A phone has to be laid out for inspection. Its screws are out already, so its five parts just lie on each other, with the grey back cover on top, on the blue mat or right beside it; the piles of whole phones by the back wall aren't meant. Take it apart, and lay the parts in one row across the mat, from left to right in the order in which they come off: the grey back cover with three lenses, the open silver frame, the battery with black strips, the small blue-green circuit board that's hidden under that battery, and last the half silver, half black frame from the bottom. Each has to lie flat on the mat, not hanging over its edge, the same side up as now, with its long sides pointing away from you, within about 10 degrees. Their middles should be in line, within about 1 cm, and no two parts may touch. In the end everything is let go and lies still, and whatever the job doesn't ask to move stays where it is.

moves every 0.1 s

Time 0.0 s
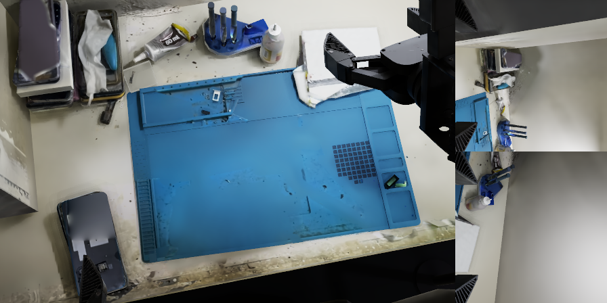C573 R546659346471558576594501534108e594650235 L448657273495526596600503504108e460605134

L501504500494503498500
L502508500488506496500
L502507502486507495500e458496503
L502509502486506495500e454501507
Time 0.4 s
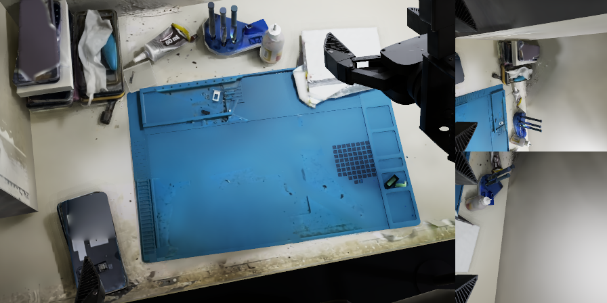C573 R546659346471558576594501534108e594650235 L449661273505543590600495497108e451605135

L505511502486507495494
L504512503486505495494
L504512505486504495493
L504512506485503495495e472538530
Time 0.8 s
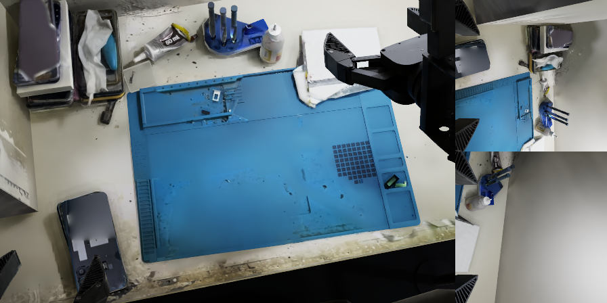C573 R546659346471558576594501534108e594650235 L452669272516562577598483494102e441614141

L504513507485502496500e474544539
L503515507486501497500
L503517508486498498500
L500500500500500500500
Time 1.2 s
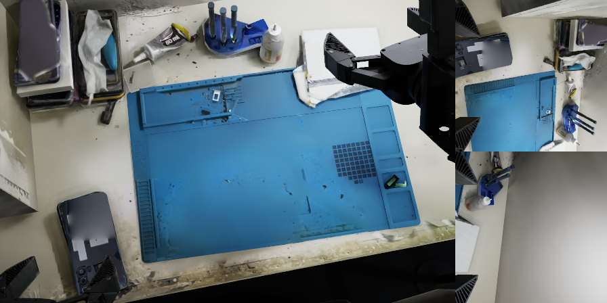C573 R546659346471558576594501534108e594650235 L453674273518571568598478497100e436626151

L500500500500500500500
L510513482492500498500
L501504499
hold
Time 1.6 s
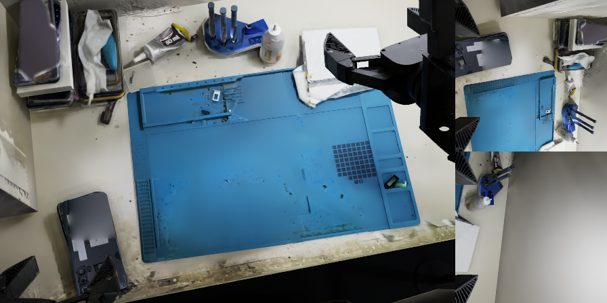C573 R546659346471558576594501534108e594650235 L454675271518573566597477498100e437627151

Le494497500
Le494497500
L500502499
L500501500
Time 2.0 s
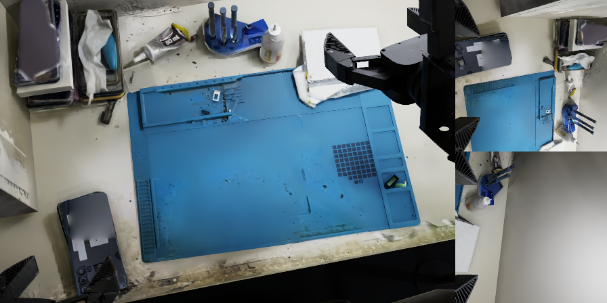C573 R546659346471558576594501534108e594650236 L454676271518573566597477498100e436626151

L500500500
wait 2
R497499494495497504500
R495498488490494507500
R498492490489494509500
R500491492488493509500
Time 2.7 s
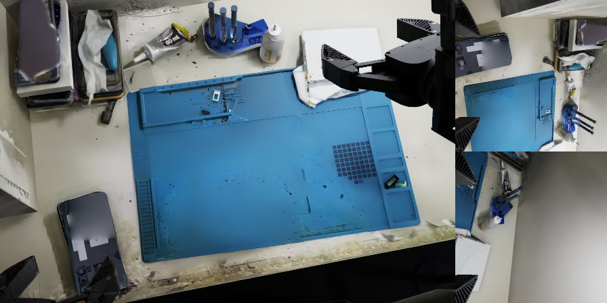C573 R542658340458564564589516542108e595648242 L454676271518573566597477498100e436626151

R502493490487493509500e536479525
R501493490487493509500e536477520
R500495489487493508500
R497496487487492508500
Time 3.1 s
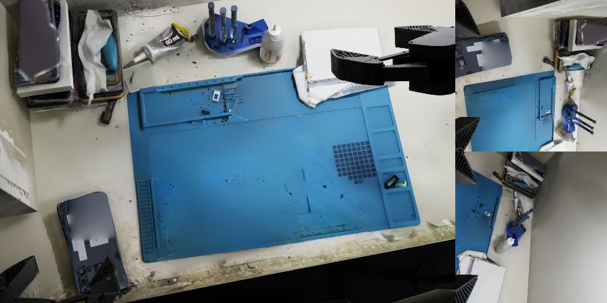C573 R541655334442568545580537547108e609640250 L454676271518573566597477498100e436626151

R497495488487492508500e535471512
R497494488487492508500e535468512
R499495486487492507500
R496494486487492508500
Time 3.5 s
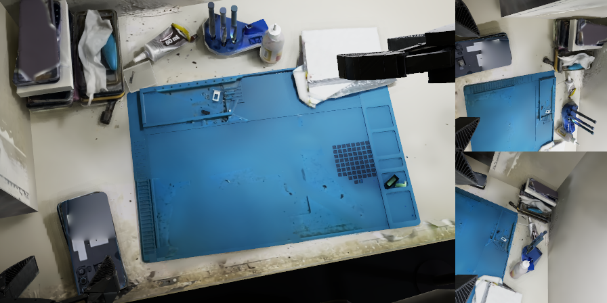C573 R538652328429566524568555548108e619629255 L454676271518573566597477498100e436626151

R496493487487492509500e518474513
R495493487487492509500e518472513
R498494487487492507500
R496493486486492508500
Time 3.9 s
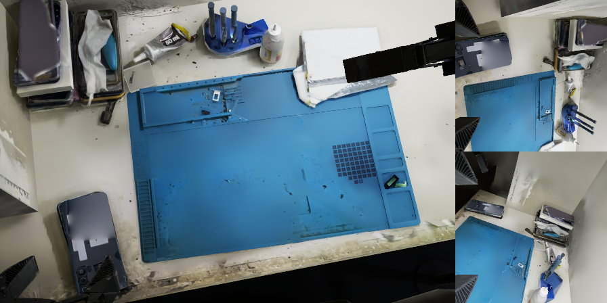C573 R536648321419559503554573543108e624621261 L454676271518573566597477498100e436626151

R495491487487492509500
R495491487487492509500e502483516
R494490486487492509500e501482516
R497493487488492507500
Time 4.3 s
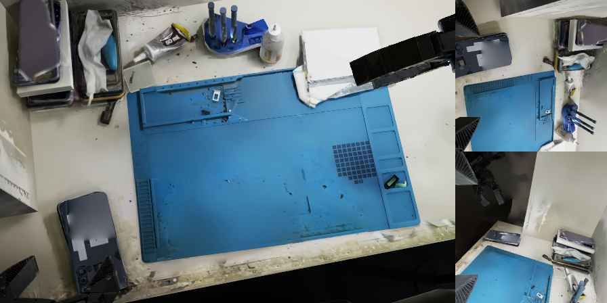C573 R533644315413545482538586533108e624615267 L454676271518573566597477498100e436626151

R495491486487492508500
R496491487487492508500
R496492487487492508500
R496492486488492508500
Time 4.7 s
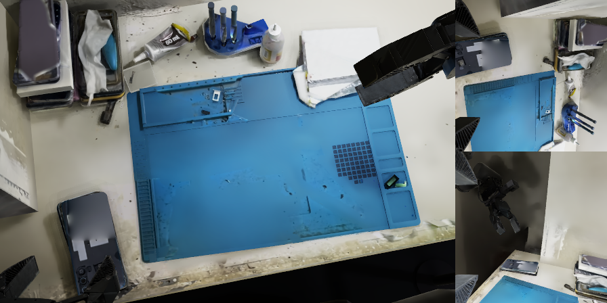C573 R531639309411528464522596518108e622608274 L454676271518573566597477498100e436626151

R496491486488491507500
R495490486487491507500e492483518
R497495493493495504500
R499501498
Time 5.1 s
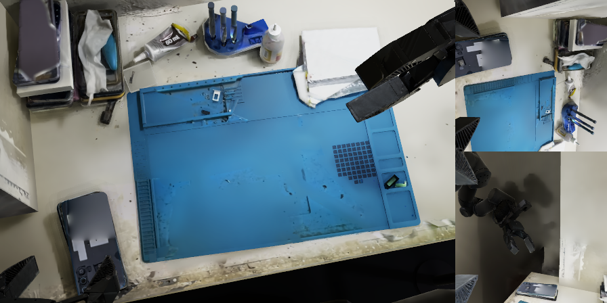C573 R530637304413515453513599507108e620603279 L454676271518573566597477498100e436626151

hold
hold
hold
L499501500499499500500e501503502
L497505502498497500500e502506504
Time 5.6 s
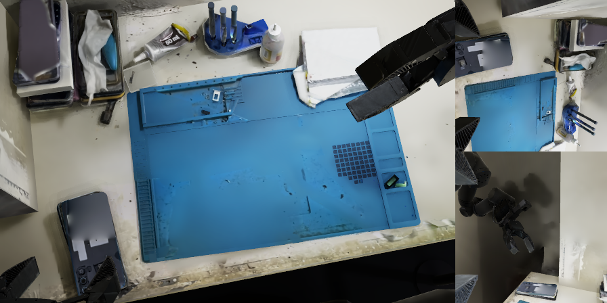C573 R530637304413515454513599507108e620603279 L454676271517574565597478499100e436627152

L493510504498495500500e503509507
L492516504496493500500e504512510
L491520505494491500500e505517514
L493522506493491500500e505520518
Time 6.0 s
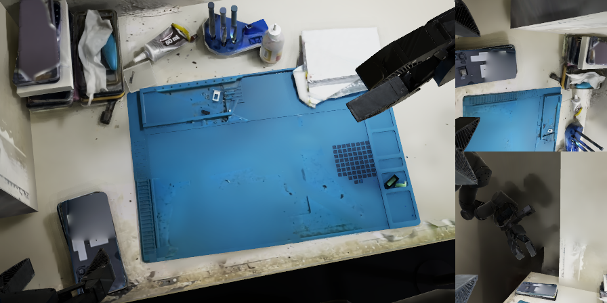C573 R530637304413515453513599507108e620603279 L450683272510578561597479512100e437632156

L494524507493491500500e506521521
L497525506492492500500e507521523
L500525505491493501500e507522527
L502522506490494502500e506522529
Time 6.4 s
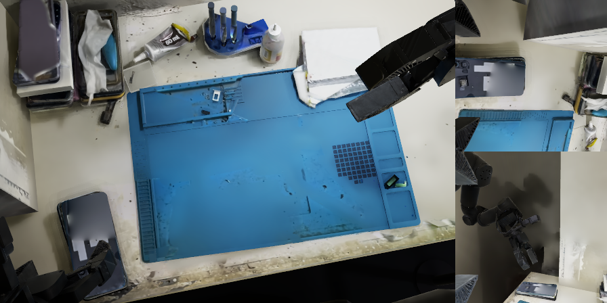C573 R530637304413515453513599507108e620603279 L448693273501586551595483526100e440640165

L504520506490496502500e506521531
L505517508491498502500e506519531
L506514508492499503500e506516530
L507510508492500504500e505514529
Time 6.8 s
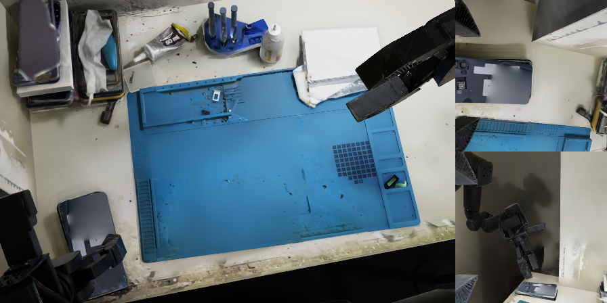C573 R530637304413515453513599507108e620603279 L448700275495592539594492532100e442647177

L507507508493502503500e505512528
L506504509495502503500e504509525
L504502507496502503500e504507520
L504501506497502502500e503505515
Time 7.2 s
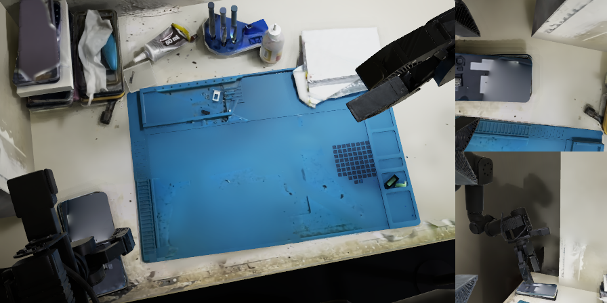C573 R530637304413515453513599507108e620603279 L450702277491594532595499530100e443650185

L502500505e502503510
L502500503e501501504
hold
hold
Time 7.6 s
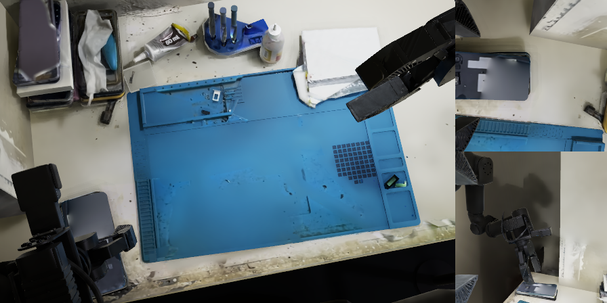C573 R530637304413515453513599507108e620603279 L450702278491595531595499530100e443651187

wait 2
L500508500497499500495
L499514499495498500495
L501513500495498500500e483497506
L501510500496499499495e476494505
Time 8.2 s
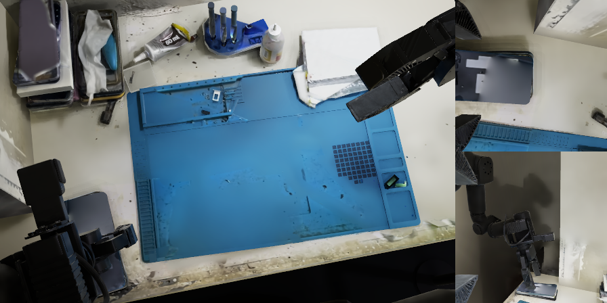C573 R530637304413515453513599507108e620603279 L450707278490596525595501532096e440651190

L499510499497501500500
L500509499497500499500
L500508500497499499500e483495506
L499507501497499500500e479493506
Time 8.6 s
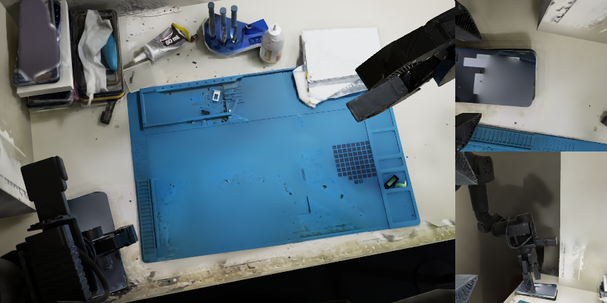C573 R530637304413515453513599507108e620603279 L450710278491597521594501533093e435649192

L498507499497500500500
L501506499
L500503500
Le491497502
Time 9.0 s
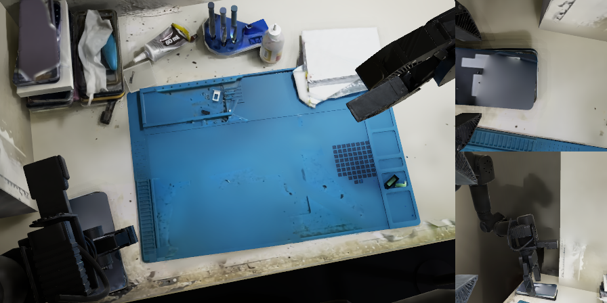C573 R530637304413515453513599507108e620603279 L450712277492598519594502533093e432648193

Le491497502
hold
hold
hold
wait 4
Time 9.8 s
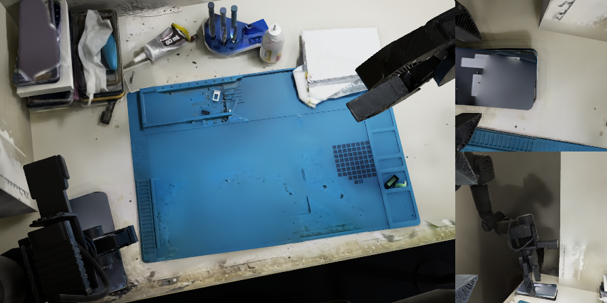C573 R530637304413515453513599507108e620603279 L450712277492598519594502533093e430647193

R500500500500500500481
R500500500500500500481
R500500500500500500484
R500500500500500500493
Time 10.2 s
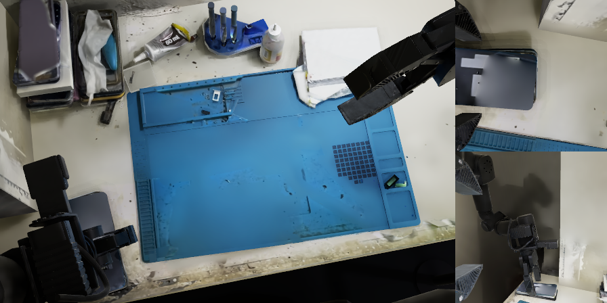C573 R530637304413515453513599507089e620603279 L450712278492598519594502533093e430647193

hold
hold
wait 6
L500500500499500500475
L500500500499500500475
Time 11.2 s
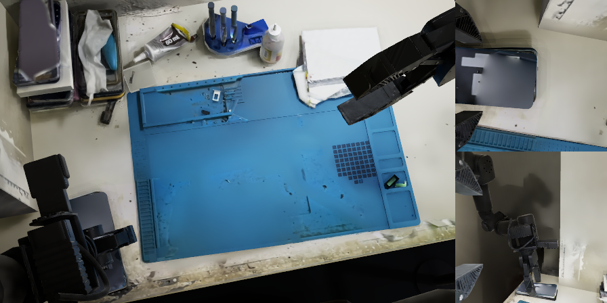C573 R530637304413515453513599507089e620603279 L450712278492598519594501533082e430647193

L499501500500500500479
L499501499500500500492
L499501499500500501495
L499501499499500501495
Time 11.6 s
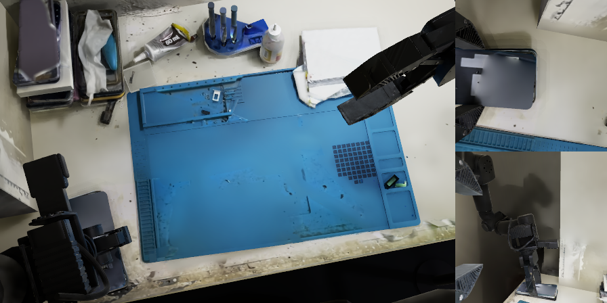C573 R530637304413515453513599507089e620603279 L450712278492598519594502533073e430647193

L500501499499500500495
L501501499500500500505
hold
hold
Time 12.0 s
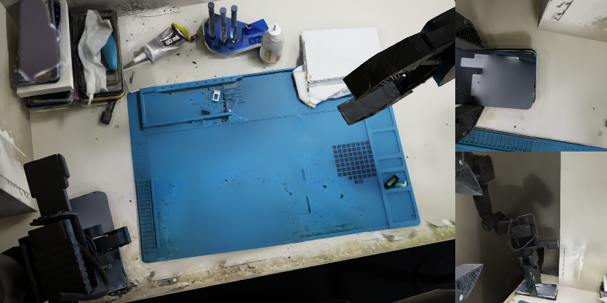C573 R530637304413515453513599507089e620603279 L450712278491598519594502533073e431648193

hold
hold
L503494501503501499500e506502495
L504481503508502500500e517504486
L502476504509502501500e520505483
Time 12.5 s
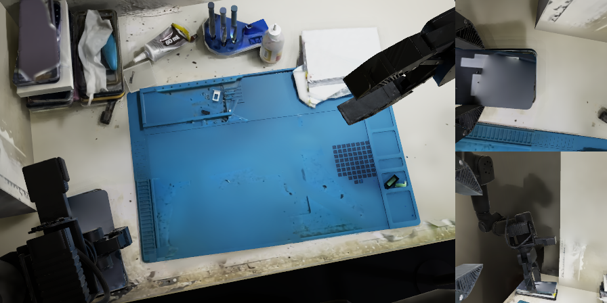C573 R530637304413515453513599507089e620603279 L451708278491596525595500531073e434648190

L500486502505500501500e512502490
L499495501
hold
L500498501
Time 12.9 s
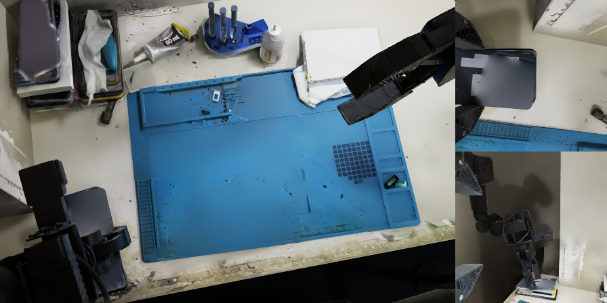C573 R530637304413515453513599507089e620603279 L451706278491596527595500531073e436649189

hold
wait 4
L504500503501501499500e500500502
L515500510501501497500e500502509
L531498518501502495500e500504519
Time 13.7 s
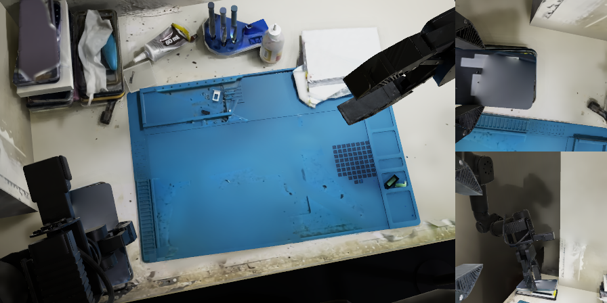C573 R530637304413515453513599507089e620603279 L455705281493596529595497531073e436649191

L545497525500504492500e499505529
L555496528500506491500e499504537
L559496528499506493500e499502542
L562496524498507494500e499500546
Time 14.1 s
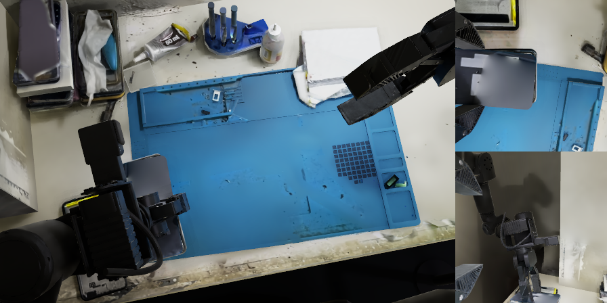C573 R530637304413515453513599507089e620603279 L477704292506596528596486525073e436650205

L558498520497507496500e499497548
L551501515496507499500e499493548
L541504510496507502500e498490548
L529507507496506505500e498488544
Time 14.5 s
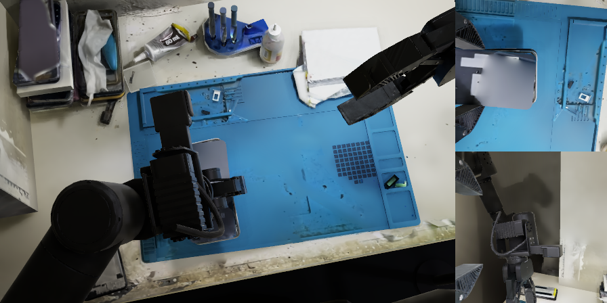C573 R530637304413515453513599507089e620603279 L496705297510597522597486517073e435648224

L517510505496504508500e498486540
L507511504496503509500e498486535
L501510504497502508500e498487528
L496508504498501507500e498489520
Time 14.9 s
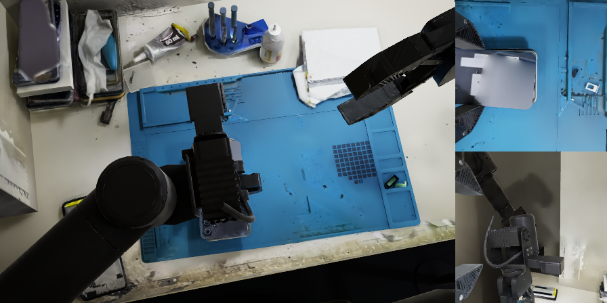C573 R530637304413515453513599507089e620603279 L499708299502599517599496515073e434643236

L496505502499501505500e498493512
L498503501e499497505
L499502500
hold
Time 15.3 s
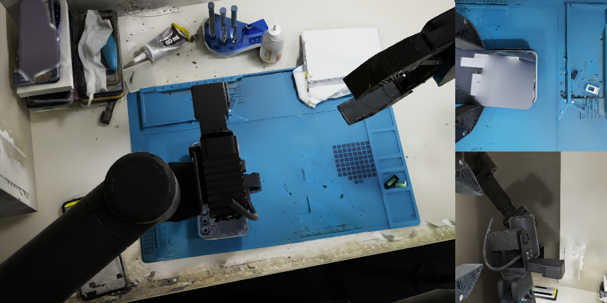C573 R530637304413515453513599507089e621602279 L498709299497599516599500514073e434642239

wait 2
R507505502502501496500 L499504500
R514510503504502491500 L499508500499499499500
R523514504506504487500 L499509500
R528518505507505484500e520475488 L499508500e494492510
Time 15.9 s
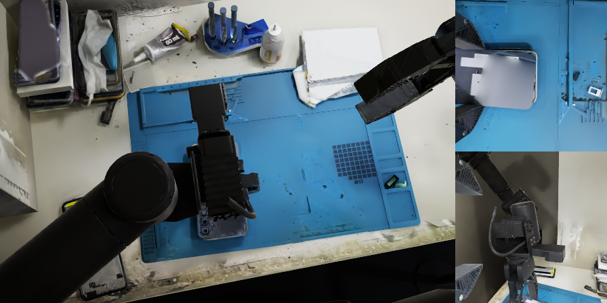C573 R536641306414530459527595513089e624598276 L499712299499599515599499515073e434641239

R531520506508505483500e520473487 L499506500499500500500e492489512
R532520505507505482500 L496504502
R531518505507505483500 L498502501499500501514
R531518505507505483500 L499501500499500500507
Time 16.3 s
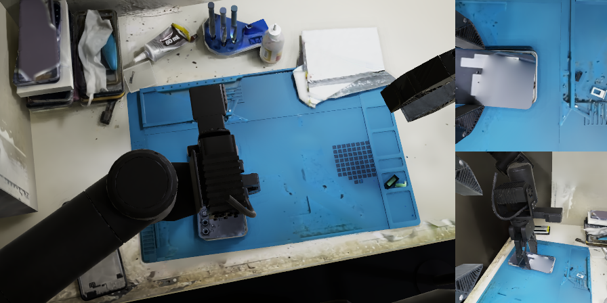C573 R549650309422555470552583520089e631590271 L498713299498599514599500515078e432639242

R530518505506505482500 L500495500501500500505e493491507
R529519505506505482500 L499490500e490489509
R517511502503503490500 L498492501
R515508501502502492500 L499491501503501501500
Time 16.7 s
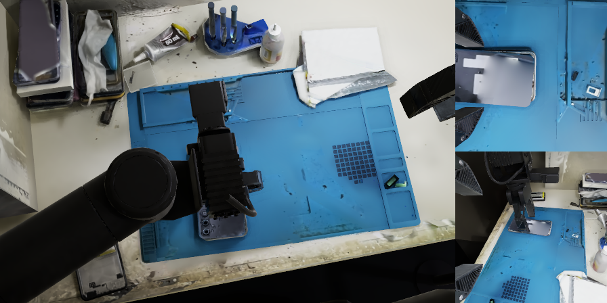C573 R559656310434572478568569522089e635586267 L498710300498599515599500515081e430636244

R517511503503503490500 L499489499504500501500
R518511503503503490500 L500489499504500500500e490491504
R511507501502501494500 L500494499e491489508
R508505501501501495500 L498495501502501501507
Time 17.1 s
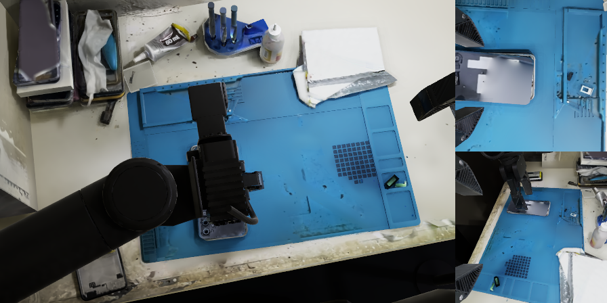C573 R565660312442580483577560522089e636585265 L498707300498598519599499515081e427634245

R509506501501502494500 L499496500502500501507
R508505501501502495500 L499496500502500501506
R507505501501501496500 L500497499e494491507
R506504501501501496500 L500498499501500500500e493489508
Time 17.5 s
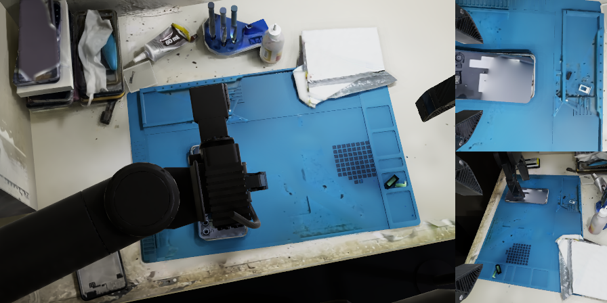C573 R568662312448584486581554522089e637585264 L498706300497598521599500516087e426632246

R506504500501501496500 L498497501502501501500
R506504500501501497500 L499498500502501500500
R505504500501500497500 L499498500
R503502500 Le497493505
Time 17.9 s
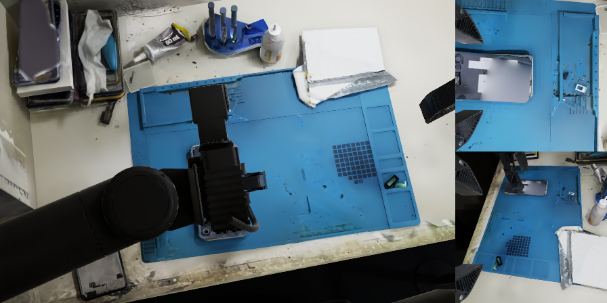C573 R570663313452587488584550522089e637584263 L498705300497597523599499515087e424630247

Le498494506
hold
hold
hold
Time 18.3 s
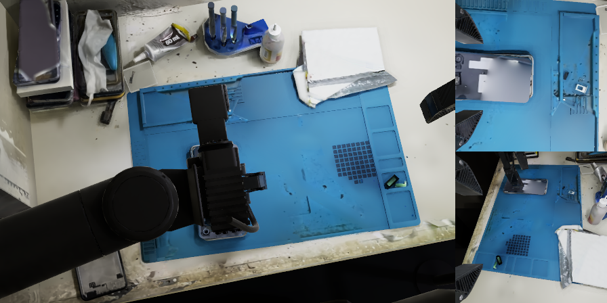C573 R570663313452587488584549522089e637584263 L498705300497597523599499515087e424629248

hold
hold
hold
hold
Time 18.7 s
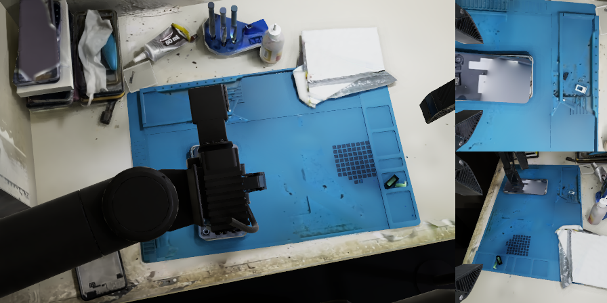C573 R570663313452587488584549522089e637584263 L498705300497597523599499515087e424629248

hold
L502499499e501502499
L506497499500500498500e502505496
L511494499501501496500e503508492
L514491499501502494500e504512488
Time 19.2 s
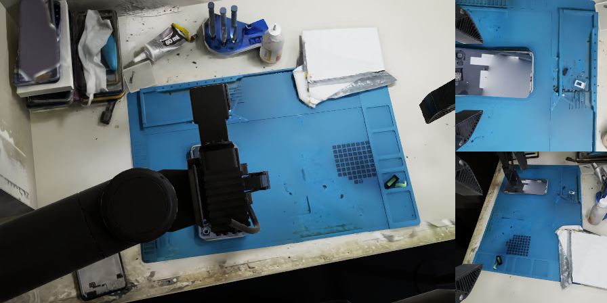C573 R570663313452587488584550522089e637584263 L500703300501597524599496514087e424631246

L516489499501502493500e505515484
L514487501502502492500e506518480
L509487502502501492500e506519476
L502487503502500492500e506520472
